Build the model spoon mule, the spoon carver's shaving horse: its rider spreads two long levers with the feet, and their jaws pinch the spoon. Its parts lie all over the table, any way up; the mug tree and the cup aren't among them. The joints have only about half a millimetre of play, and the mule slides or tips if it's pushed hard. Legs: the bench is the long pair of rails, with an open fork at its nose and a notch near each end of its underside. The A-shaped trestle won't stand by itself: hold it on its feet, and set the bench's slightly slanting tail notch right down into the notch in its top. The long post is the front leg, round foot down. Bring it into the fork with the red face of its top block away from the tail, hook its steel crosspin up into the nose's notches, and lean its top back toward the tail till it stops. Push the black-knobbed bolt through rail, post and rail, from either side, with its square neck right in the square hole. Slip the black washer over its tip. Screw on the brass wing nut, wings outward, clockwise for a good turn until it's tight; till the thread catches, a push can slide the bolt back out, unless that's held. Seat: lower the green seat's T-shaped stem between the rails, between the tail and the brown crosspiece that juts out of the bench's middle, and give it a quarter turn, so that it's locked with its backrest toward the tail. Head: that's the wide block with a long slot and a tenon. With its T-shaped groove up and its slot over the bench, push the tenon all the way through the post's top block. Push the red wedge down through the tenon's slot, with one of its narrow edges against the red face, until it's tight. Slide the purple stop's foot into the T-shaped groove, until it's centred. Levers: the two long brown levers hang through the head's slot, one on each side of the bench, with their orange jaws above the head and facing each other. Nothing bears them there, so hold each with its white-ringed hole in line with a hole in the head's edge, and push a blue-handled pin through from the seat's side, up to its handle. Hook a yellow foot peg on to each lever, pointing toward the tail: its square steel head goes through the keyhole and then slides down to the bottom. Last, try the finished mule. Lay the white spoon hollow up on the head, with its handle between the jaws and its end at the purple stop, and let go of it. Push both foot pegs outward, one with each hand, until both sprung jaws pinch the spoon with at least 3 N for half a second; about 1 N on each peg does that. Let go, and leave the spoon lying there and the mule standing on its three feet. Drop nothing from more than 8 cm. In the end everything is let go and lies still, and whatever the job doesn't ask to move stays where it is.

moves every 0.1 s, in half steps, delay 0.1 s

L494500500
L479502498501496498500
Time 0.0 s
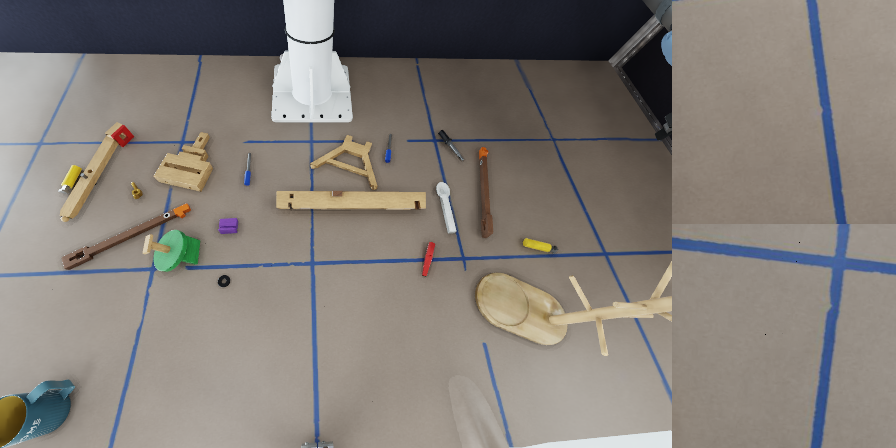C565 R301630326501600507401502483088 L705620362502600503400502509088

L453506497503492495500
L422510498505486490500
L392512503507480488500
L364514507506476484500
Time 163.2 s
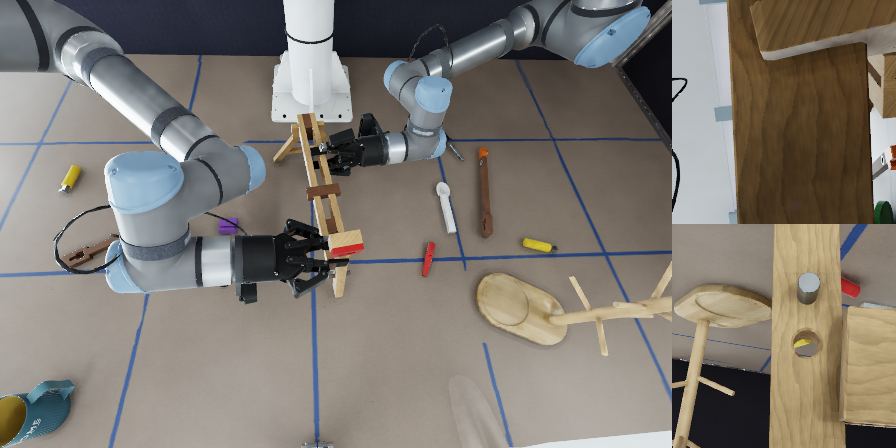C565 R513617290596525515481513597031 L494638356402498480500599489045

R497502505
R497502505
hold
hold
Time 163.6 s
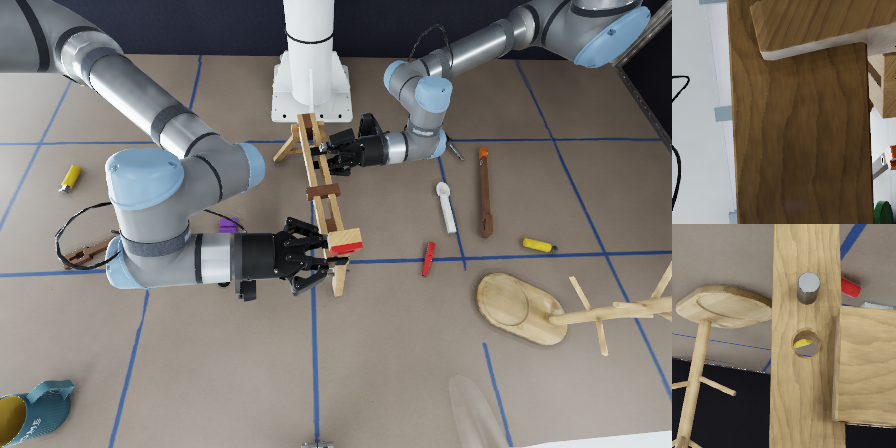C565 R513617291596525514482513597031 L494638356402498480500599489045

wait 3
R498500507
R498500513
R496500522
R495500531500498500490
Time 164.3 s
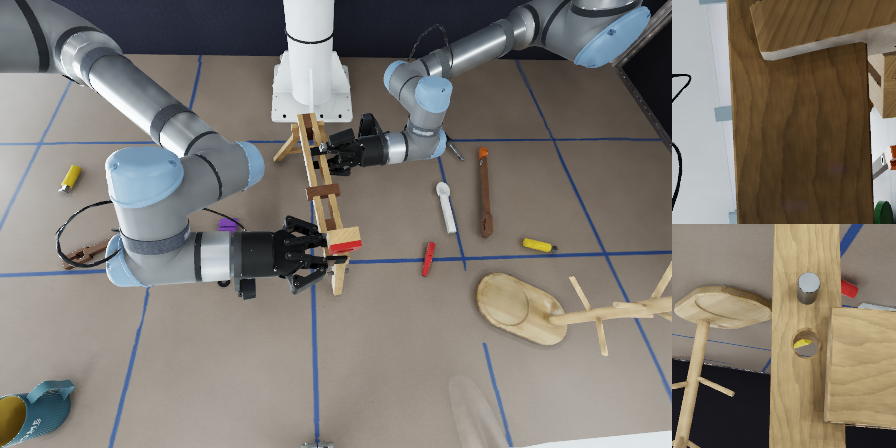C565 R513617292596525514482513597031 L494638356402498480500599489045

R494500537
R493502540
R495502533
R496502530
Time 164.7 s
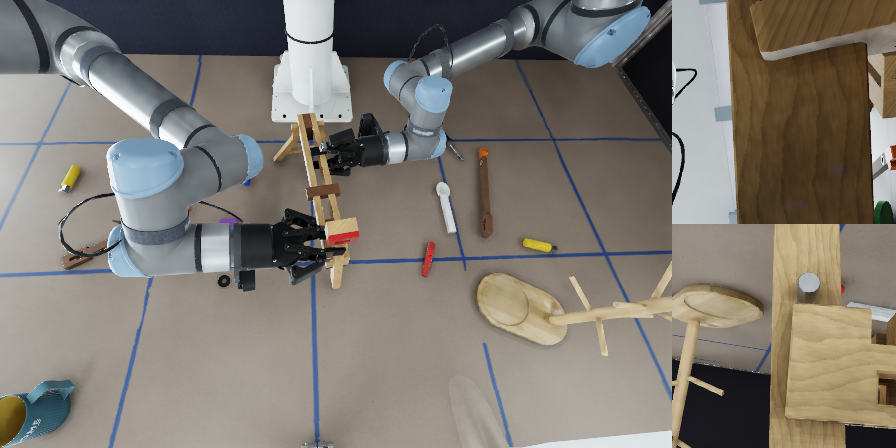C565 R512618296596525515481513597031 L494638356402498480500599489045

R496500530501498502490
R498500528
R496494528
R496490528
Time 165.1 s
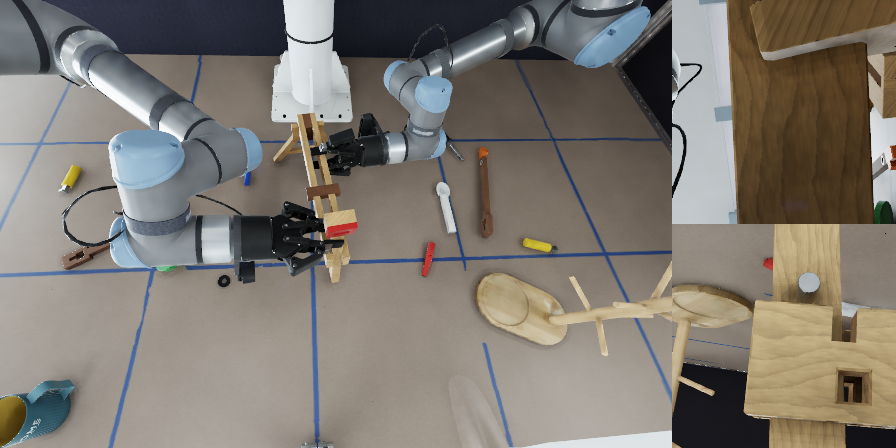C565 R512618299595525516481513597031 L494638356402498480500599489045

R496478522
R496470516
R498472513496500499490
R498478509493500498490
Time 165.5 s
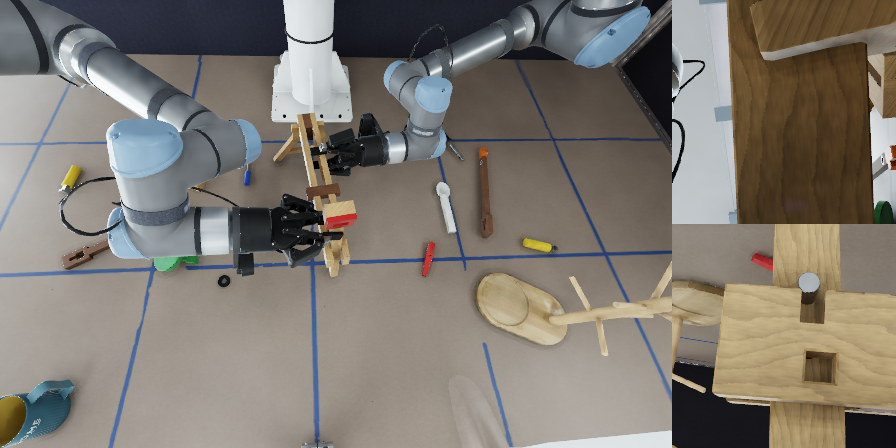C565 R511616302595526516480513597031 L494638356402498480500599489045

R498482507491500498490
R497488505491500498490
R497492505491500498490
R497496505491500498490
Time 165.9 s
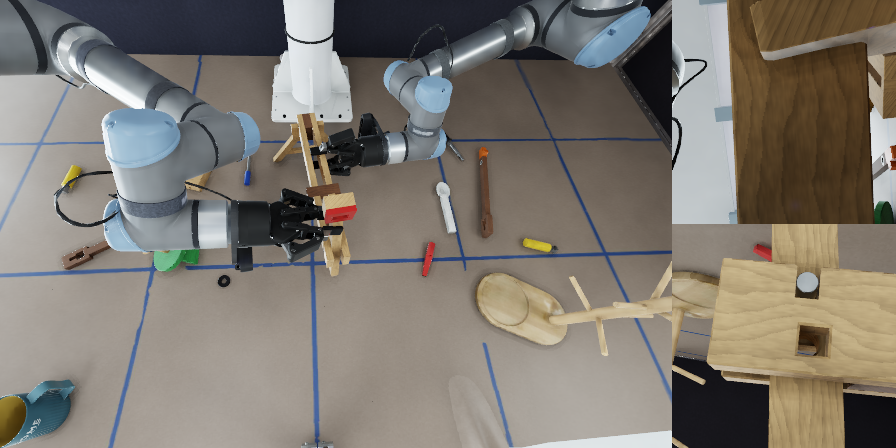C565 R511614303595526515480516597031 L494638356402498480500599489045

R500498506491500498490
R500498506491500498490
R500498506491500498490
R500500506491500497490
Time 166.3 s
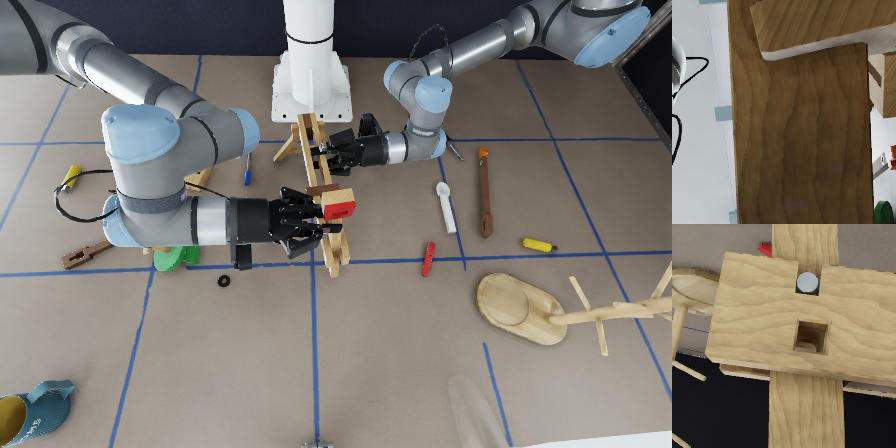C565 R510614304596526514480519596031 L494638356402498480500599489045

R500500506491500498490
R500500506491500498490
R500500506491500498490
R500500506491500498490
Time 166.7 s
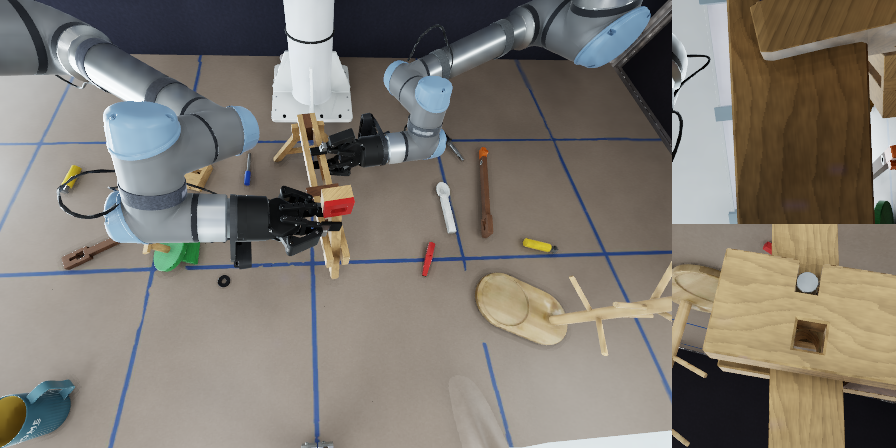C565 R510614305596526514480523595031 L494638356402498480500599489045

R499500504493500498490
R499500504495500497490
hold
hold
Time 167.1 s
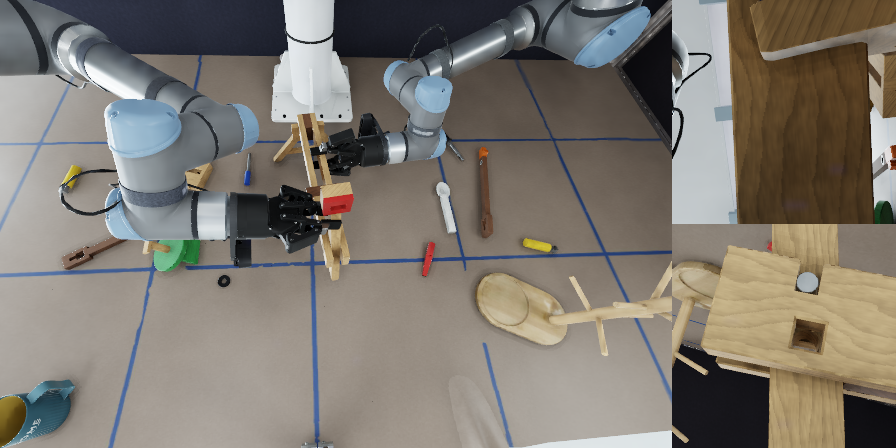C565 R510614306596525513481526595031 L494638356402498480500599489045

hold
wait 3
R501502498 L500502500
R503506497501500502490 L500502500502500501490
R505510494 L502504499
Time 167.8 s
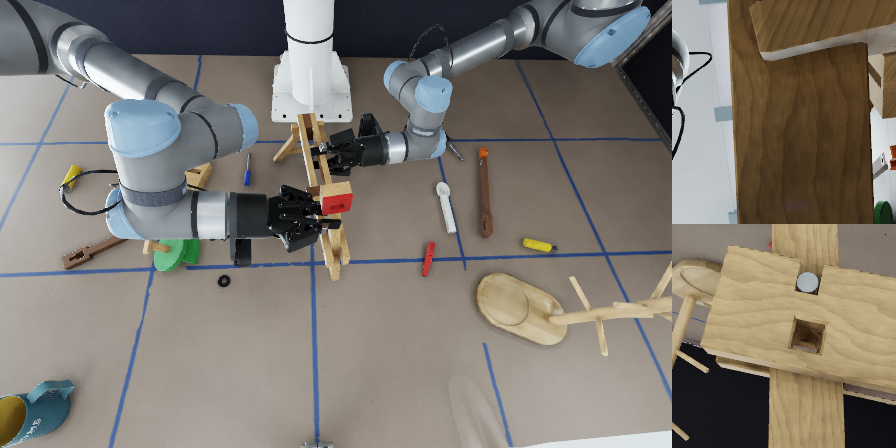C565 R510614306596525513481526595031 L494638356402498480500599489045

R505514494503500503490 L501506498
R505514494 L501506498505500503490
R503512495 L502504499
R503512495505500503490 L502504499
